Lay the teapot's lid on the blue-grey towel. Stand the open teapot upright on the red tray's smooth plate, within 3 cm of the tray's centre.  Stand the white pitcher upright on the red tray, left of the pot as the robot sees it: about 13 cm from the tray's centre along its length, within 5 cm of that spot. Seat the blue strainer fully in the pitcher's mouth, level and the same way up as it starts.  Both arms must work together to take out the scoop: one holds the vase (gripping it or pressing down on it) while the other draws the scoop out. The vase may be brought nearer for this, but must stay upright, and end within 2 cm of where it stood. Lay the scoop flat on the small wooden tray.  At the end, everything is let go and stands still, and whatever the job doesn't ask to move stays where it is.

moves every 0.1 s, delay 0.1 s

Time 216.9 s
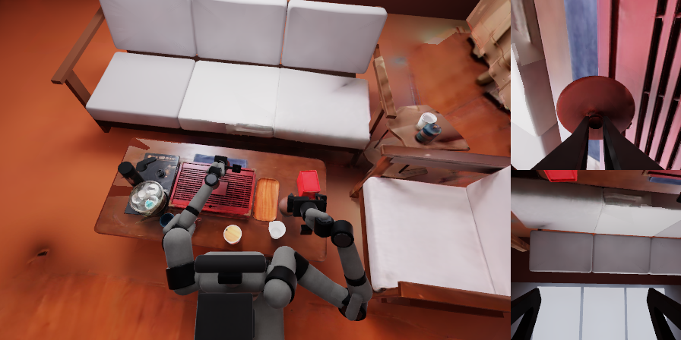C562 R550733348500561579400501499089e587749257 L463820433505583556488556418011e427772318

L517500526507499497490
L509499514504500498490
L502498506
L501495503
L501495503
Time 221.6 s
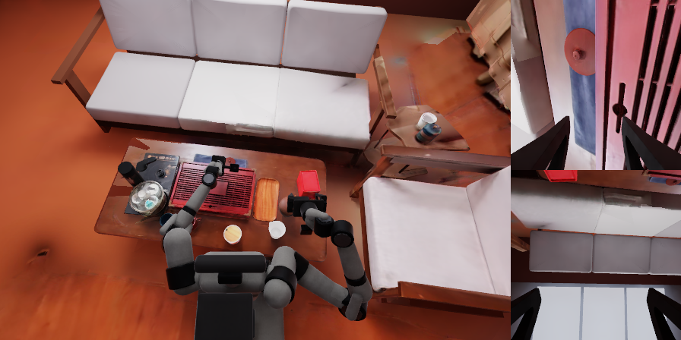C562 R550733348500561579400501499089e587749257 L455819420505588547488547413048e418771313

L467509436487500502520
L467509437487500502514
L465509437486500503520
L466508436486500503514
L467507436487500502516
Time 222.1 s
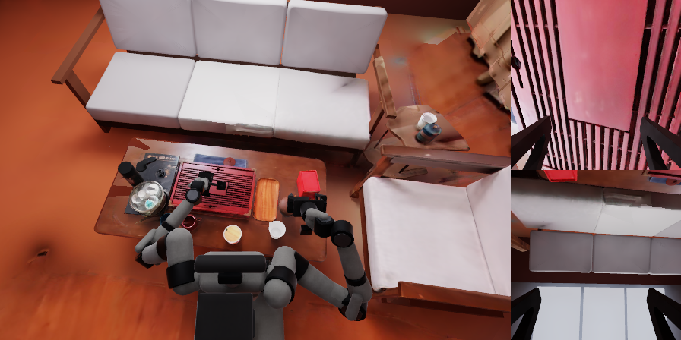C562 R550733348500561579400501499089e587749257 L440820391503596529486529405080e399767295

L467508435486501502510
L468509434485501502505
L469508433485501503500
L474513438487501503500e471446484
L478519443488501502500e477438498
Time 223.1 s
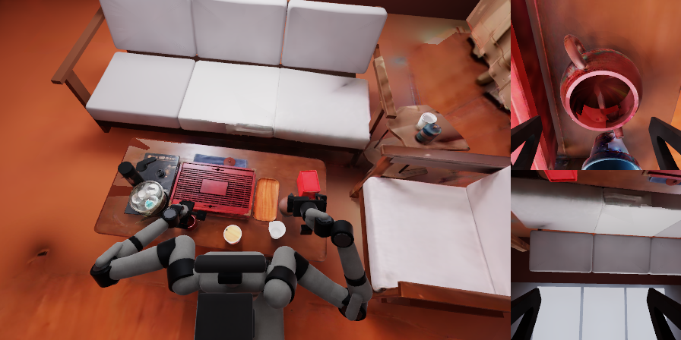C562 R550733348500561579400501499089e587749257 L421828353499600501484501401088e380743279

L500501497
hold
hold
hold
L500510498
L500520499
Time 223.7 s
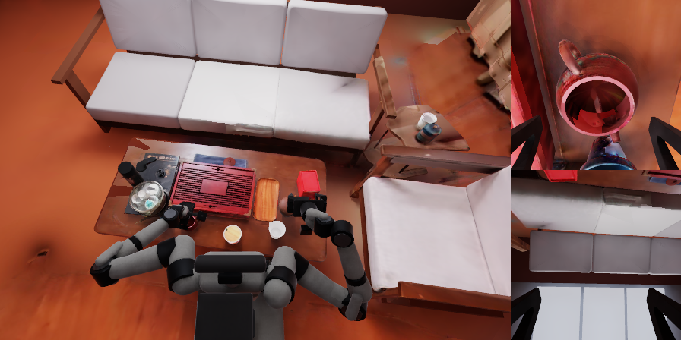C562 R550733348500561579400501499089e587749257 L420830353498600502484501401088e381745279

L502523496
L504518495
L502511497
L502508496
L502504497498501500475e500498504
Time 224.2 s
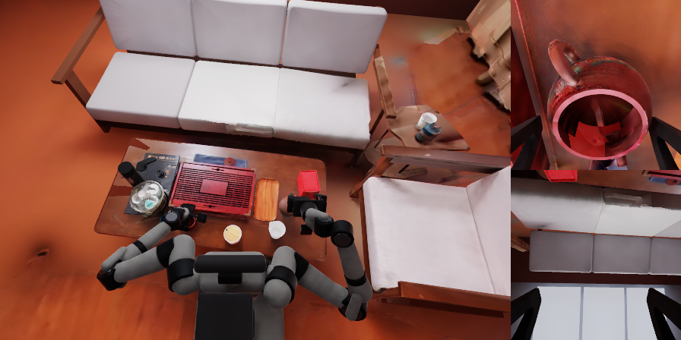C562 R550733348500561579400501499089e587749257 L420836353499600502485501401088e382750278

L502502497498501500475e499496504
L500500500500500500485
L500500500500500500485
L498498503501500500485
L498498502
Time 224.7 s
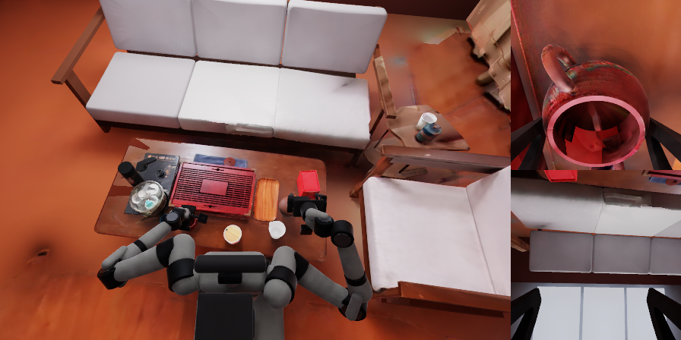C562 R550733348500561579400501499089e587749257 L421836352500600501484501401079e382750278

hold
hold
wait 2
L501489498
L502479495
L512462498
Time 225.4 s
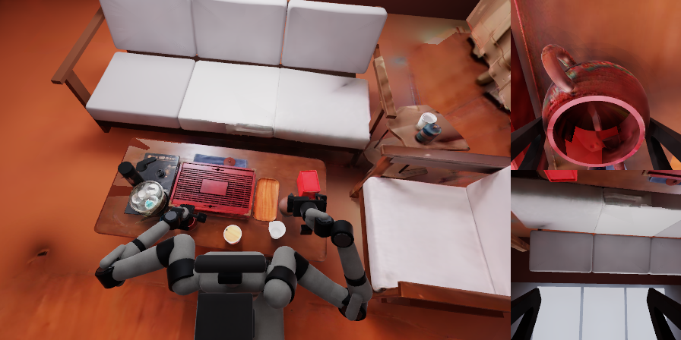C562 R550733348500561579400501499089e587749257 L420832353500600501485501401079e382747280

L520452501
L527459522
L526463549e516530525
L531478565504499499490e526544534
L531493558
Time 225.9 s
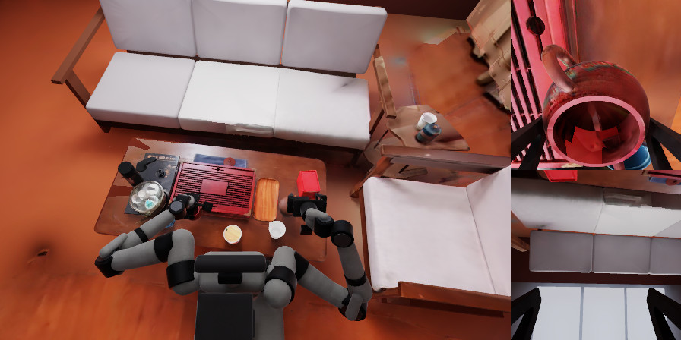C562 R550733348500561579400501499089e587749257 L430817365498600499485499401079e385745291

L533495561
L536493561
L538494556e537502550
L538494552e538492550
L531498542
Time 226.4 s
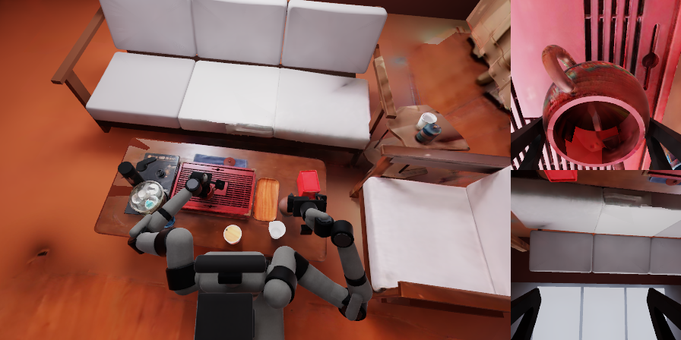C562 R550733348500561579400501499089e587749257 L443818392499600498486497401079e401756311

L524505532503502499490
L515513512
L507514501e505494507
L504508499e500489506
L501503500
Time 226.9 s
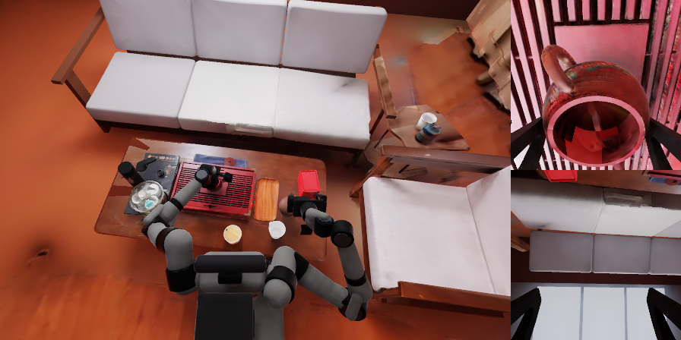C562 R550733348500561579400501499089e587749257 L450823400500600500483500401080e409755320

L497498504
hold
hold
hold
L500500500500499501514
L500500500500499501511
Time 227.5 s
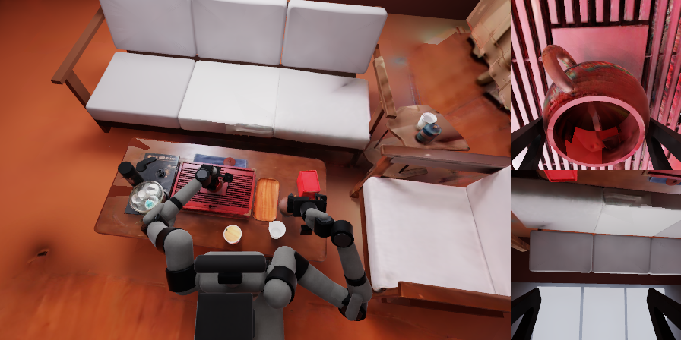C562 R550733348500561579400501499089e587749257 L450822400500600500484500401080e409753321

L501500500500500500509
hold
L501501498
L502502498
L502502498
L502490498
L502478498500502501500
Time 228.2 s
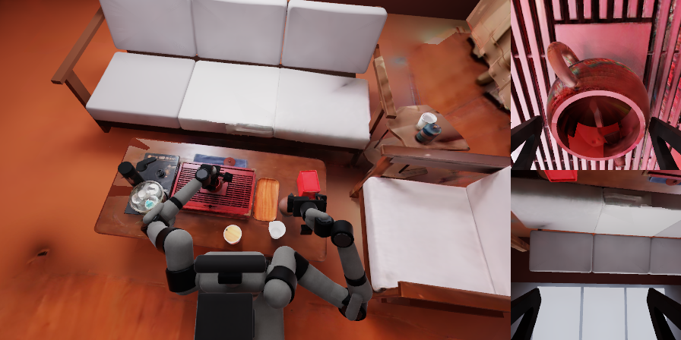C562 R550733348500561579400501499089e587749257 L449820401499600501485501401088e405749318

L486471484501508504500
L472472470503514506500e460462479
L455492457502515508500e454460467
L448504456503515508500
L448511453502515508500
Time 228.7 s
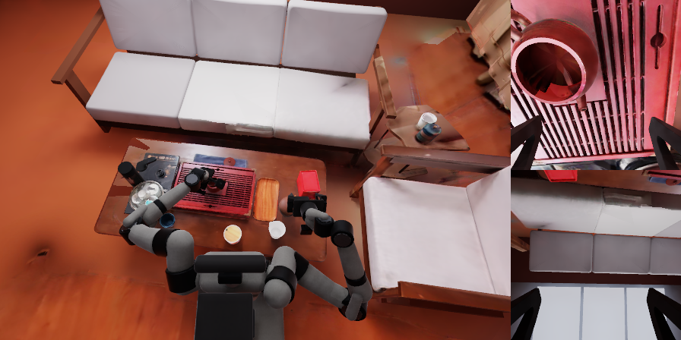C562 R550733348500561579400501499089e587749257 L435810389491599510465506407088e393737309

L452518447501516508500
L453518448501515508500
L452515451502515508500
L452512451502515508500
L453512449501516508500
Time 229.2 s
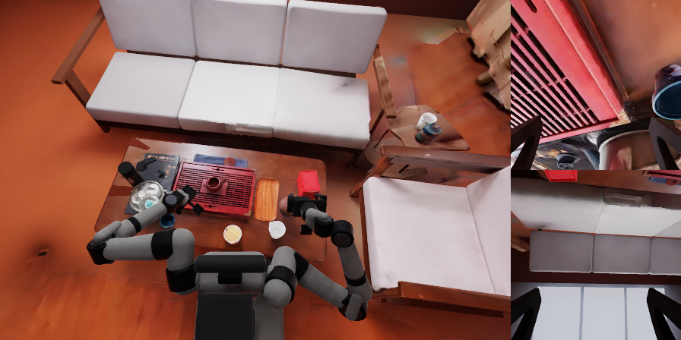C562 R550733348500561579400501499089e587749257 L411817366481596519440504420088e383720292

L458514455501514507500
L462517461501513506500
L477520475500509504500
L488522486499506502500
L497515495499503501500
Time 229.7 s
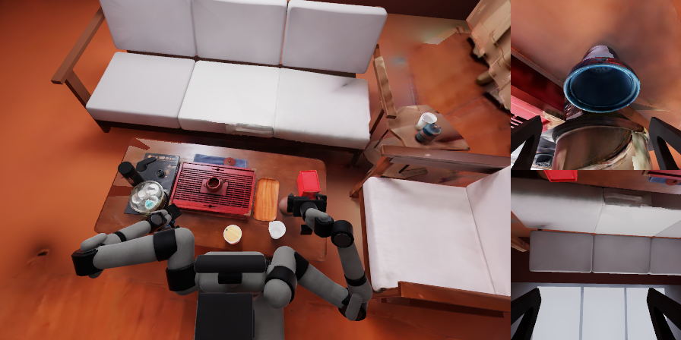C562 R550733348500561579400501499089e587749257 L395823352476593527426500433088e382710283

L504508496
L505503498
L503503498
L503503497
L503503497
L503503498
L503503498
L503503497
L503503497
L503503497
L503503497
L503503497
L501511497
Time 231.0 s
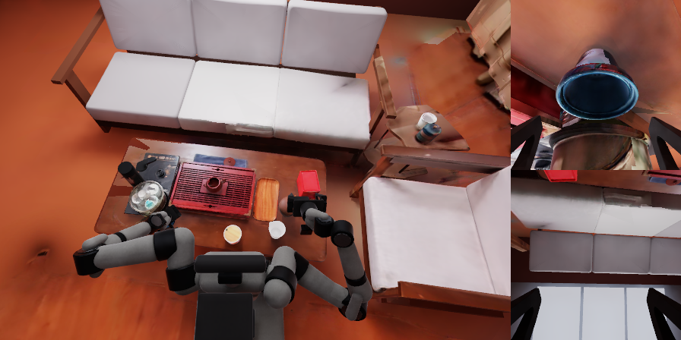C562 R550733348500561579400501499089e587749257 L395825352476593527425500434088e382713284

L500518498
L498518499
L498513502
L498507504
L499504503
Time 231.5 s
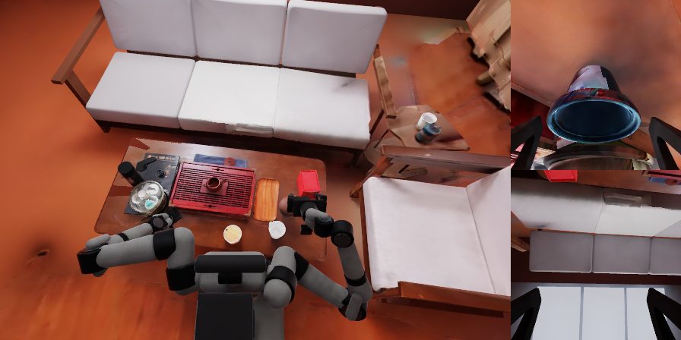C562 R550733348500561579400501499089e587749257 L395831352476594526425499434088e381717285

L500503501
hold
L499500501501500499471
L499500501501500499471
L499500500500500500483
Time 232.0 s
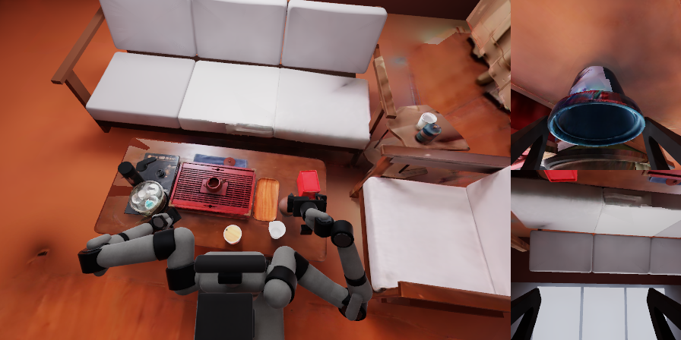C562 R550733348500561579400501499089e587749257 L395832352477594526425500434073e381717285

L499501500500500500487
L499501499500500500487
L499501499500500500487
L499501499
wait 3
L505490499
L512480498500501500490
L537474498500503500490
L553473500
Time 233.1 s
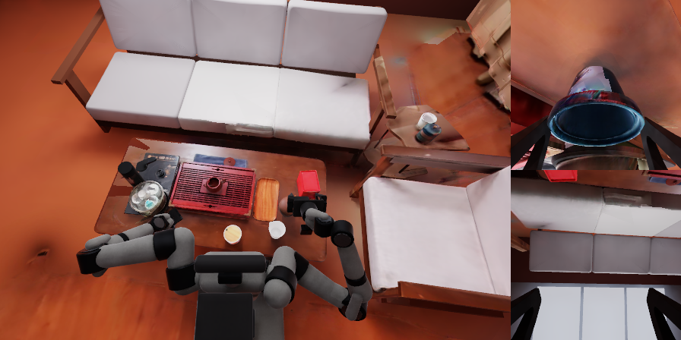C562 R550733348500561579400501499089e587749257 L401827350477594525423498436073e381717285

L565480498501503500490
L569486498501504499490
L570488498501504499490
L571488497501504498490
L571488494501503498490
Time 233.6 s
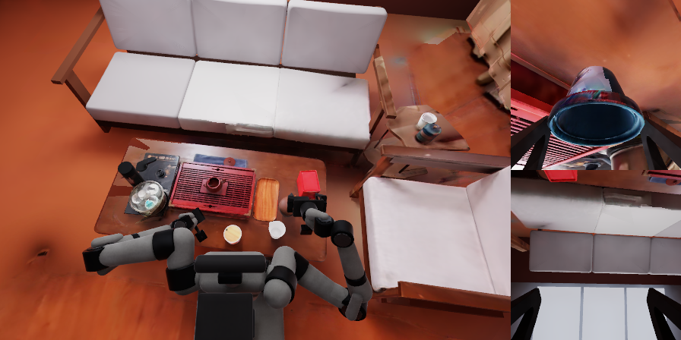C562 R550733348500561579400501499089e587749257 L433820349477593528419498441073e384725289

L571488493500503498490e516535527
L573487494500504498490e522534534
L570482502502504499490
L569480505504503499490
L571485495501504498490
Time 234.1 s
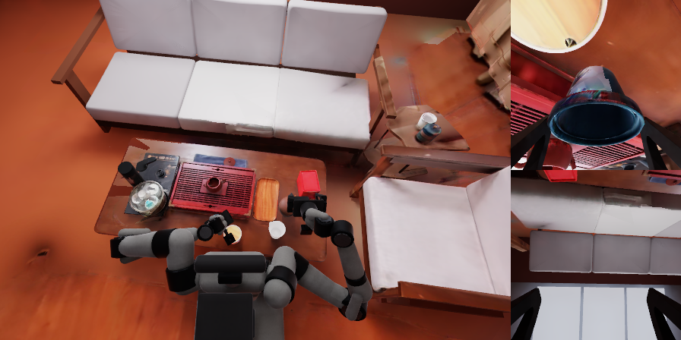C562 R550733348500561579400501499089e587749257 L467815346479593529416498445073e395742305

L571486493500504498490e550512551
L570485494500504498490e564478569
L569481501503505500490
L571477508505505499490
L572482497502505499490e579474537
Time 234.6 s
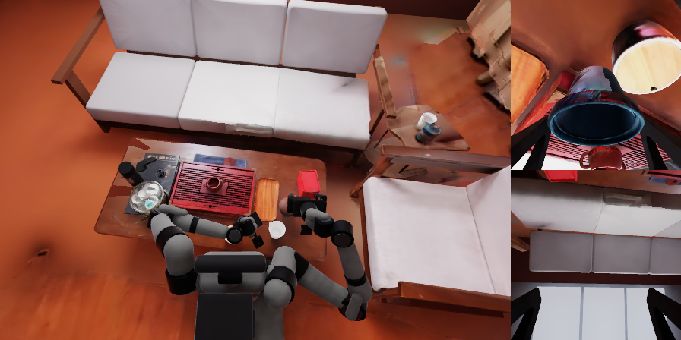C562 R550733348500561579400501499089e587749257 L501810344483594530413500450073e423743327

L569487491501505501490e578478525
L567487496502505500490
L563489494501505499490
L544495493
L529499493
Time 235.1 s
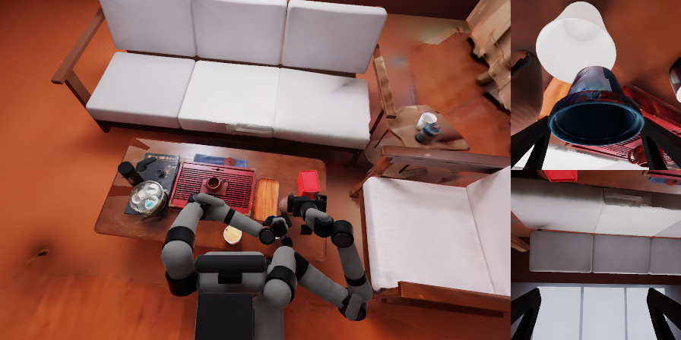C562 R550733348500561579400501499089e587749257 L530806342485593532411501455073e452737336

L513500495e517491500
L503501497e508489501
L501497501
L500498502
L500499502
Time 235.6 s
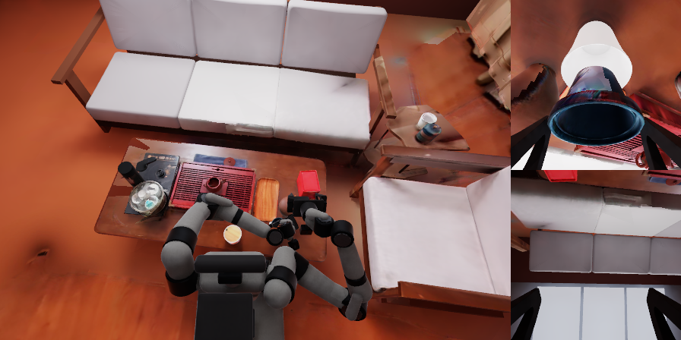C562 R550733348500561579400501499089e587749257 L534807340484594530410499456073e458736336

hold
hold
hold
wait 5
L498512500
L497525501
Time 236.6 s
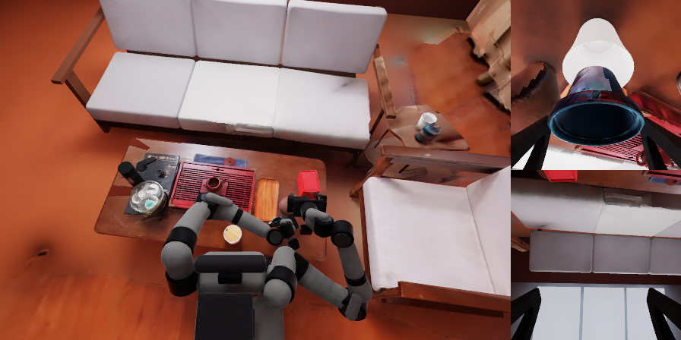C562 R550733348500561579400501499089e587749257 L534808341485593532410500456073e459736336

L497532500
L500531497e509506496
L503522496e511499498
L502513498
L504505502
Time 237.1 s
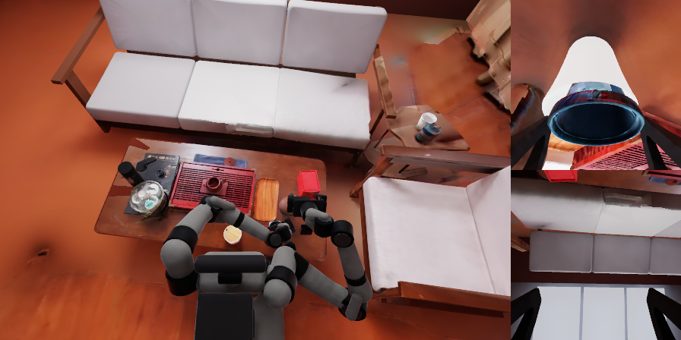C562 R550733348500561579400501499089e587749257 L532821341484594531410499456073e461739335

L501504499
L501503497499501499517e504495500
L501502497500501499517e504495500
L500499501501500500513
hold
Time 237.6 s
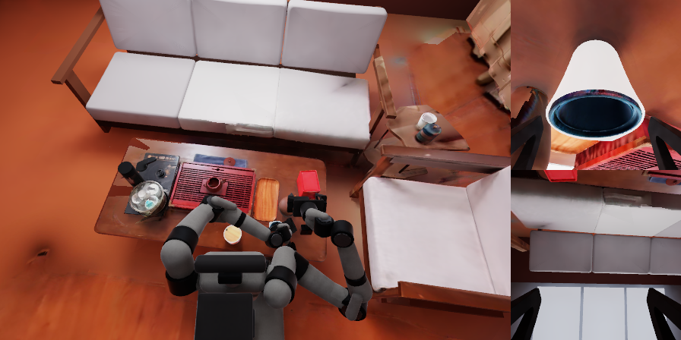C562 R550733348500561579400501499089e587749257 L533822340485594531410500456088e462739334

hold
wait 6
L499505501
L498509502
L498510501
L500508498
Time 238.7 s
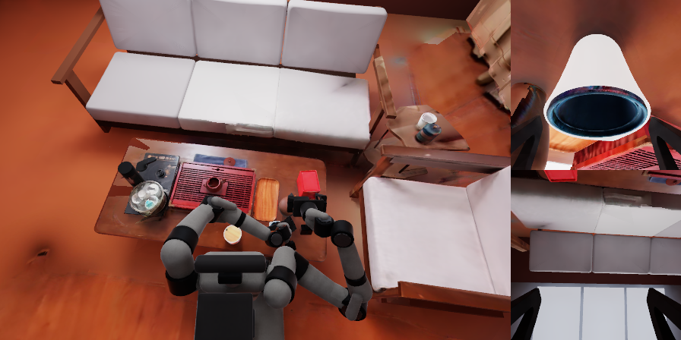C562 R550733348500561579400501499089e587749257 L532824342484594532411500455088e462739334

L501506499e504497500
L501504499e504496500
hold
L503499500
L503499500500501500477
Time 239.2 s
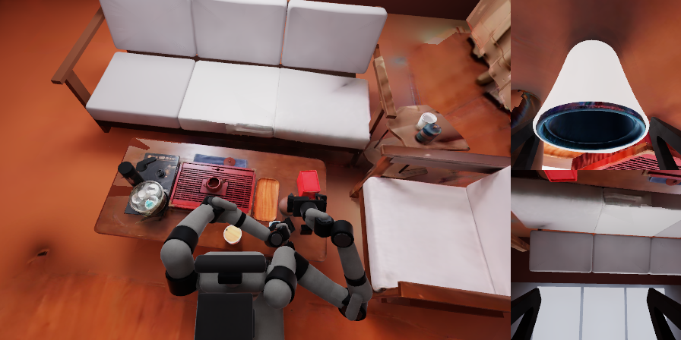C562 R550733348500561579400501499089e587749257 L531826342484594531411499455088e463739334

L503499500500501500477
L502500499500501499487
L502500499500501499487
L502500498500501500487
L502499498
L502500498
L502500498
L502500499
L502500499
L501500498
L502499498
L501500498
L502500498
L502500498
L501500498
L502500498
L502500498
L497488500
L493477501
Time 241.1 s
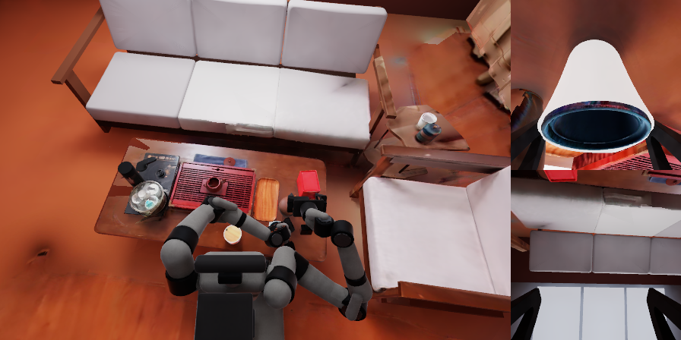C562 R550733348500561579400501499089e587749257 L531825342484593532410500456079e460736335

L476466509
L458463518500499499490
L442469526
L440474528501498501490
L440478527e443465492
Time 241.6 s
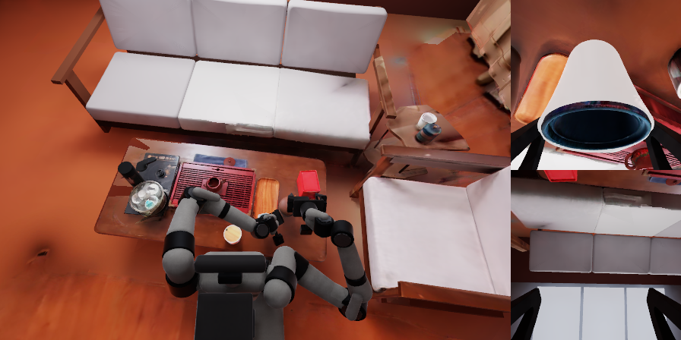C562 R550733348500561579400501499089e587749257 L508809351484594531411499455079e439722335

L441480527500498499490
L440482527
L440483526
L439485525501498500490
L440485525
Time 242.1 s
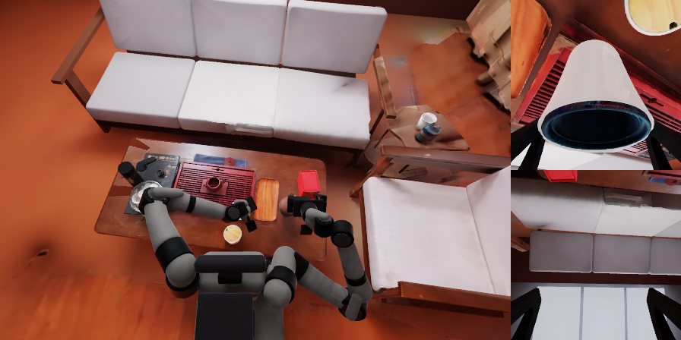C562 R550733348500561579400501499089e587749257 L480802361482594530412499453079e416709326

L441486525
L441487525500499498490
L440488528e471489468
L437489532502497500490e475493471
L440494532502497500490
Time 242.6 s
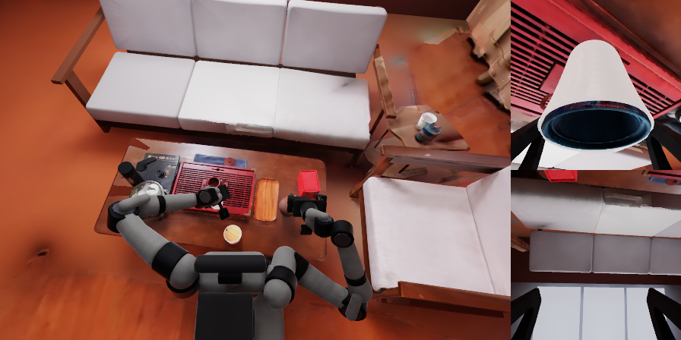C562 R550733348500561579400501499089e587749257 L450797375482593531412499452079e401701312

L443500529
L448503536
L452505543500499498490
L462515546
L473524546500500499490
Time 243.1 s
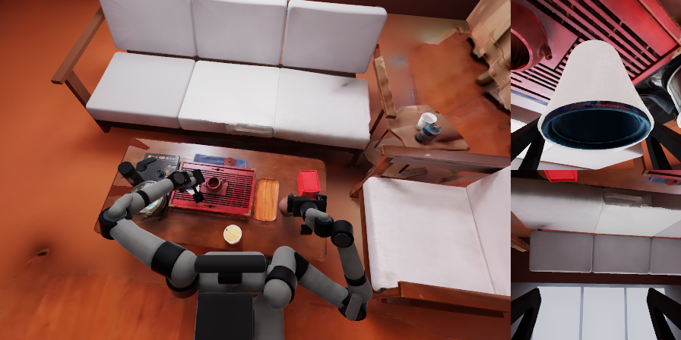C562 R550733348500561579400501499089e587749257 L420798394480593530415499448079e398704311

L490530533e509534525
L498530522e507531519
L503525507498501498490
L505517501
L506506501
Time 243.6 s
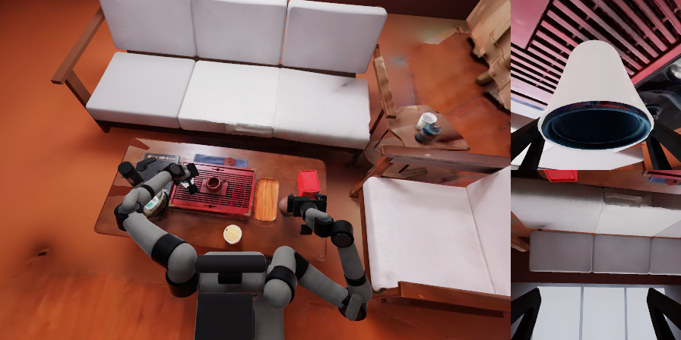C562 R550733348500561579400501499089e587749257 L415811403480594528415498448079e401715319

L505502503
L504500503
L504499503
L505499502
L505498503
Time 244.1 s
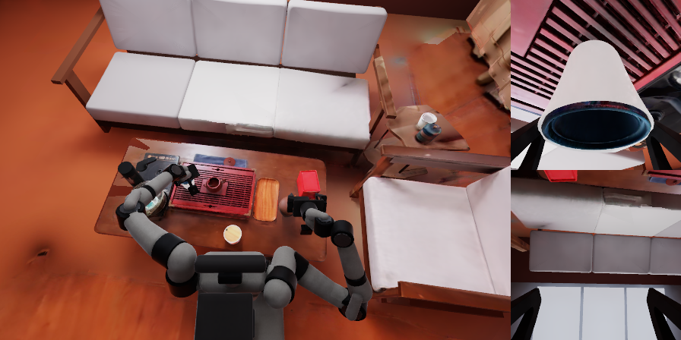C562 R550733348500561579400501499089e587749257 L415812403480594528415498448079e401716319

L505498502
L505498502
L505498502
L505498502
L505498502
L504498502
L502499501
L502500501
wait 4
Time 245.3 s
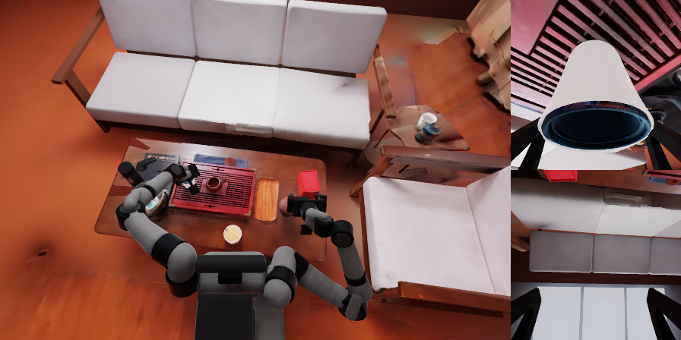C562 R550733348500561579400501499089e587749257 L416812404481594529415499448079e402716319

R502505502497502503500 L501500500500500499514
R504511505494504506500 L500500500500500500511
R507519508487507511495 L500488499501500500509
R509522509483510515495e506496511 L500478498501501500500
R509524509481511516493e507497513 L520473490505508500500
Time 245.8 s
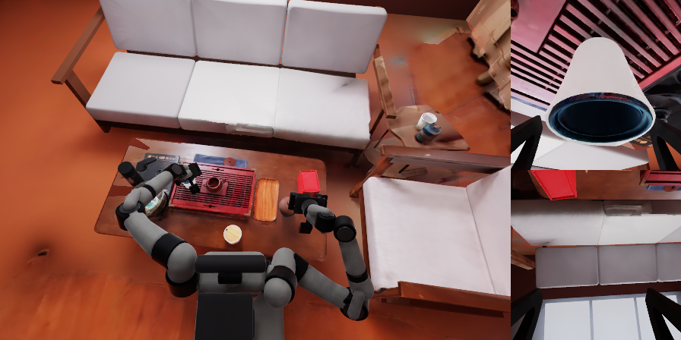C562 R553741351498573568401488510084e588747258 L418808405483593531414502450088e401714318

R508520509482511516500 L536476481510513500500
R509520510482511516493 L552491474511516499500
R509526510481511516495 L554501474512516498500
R508525509481511516493 L553505474512516498500
R508524509481511516500 L554506473511516499500e496511497
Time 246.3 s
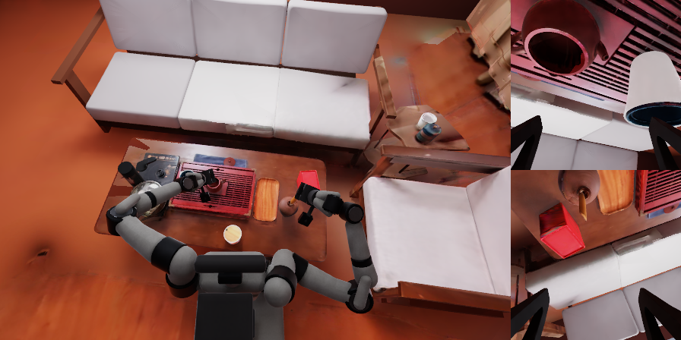C562 R557752356485589543412468536073e591745264 L444802395497585553403511477088e398710313

R507524509481511516494 L556505474511516499500e498516501
R507524509481511516500e505500516 L557509472511515498500
R508523510481511516493e505500516 L555512470510515499500
R509516511483511516495 L561510470510517498500
R510514513483512516493 L562506472511517498500
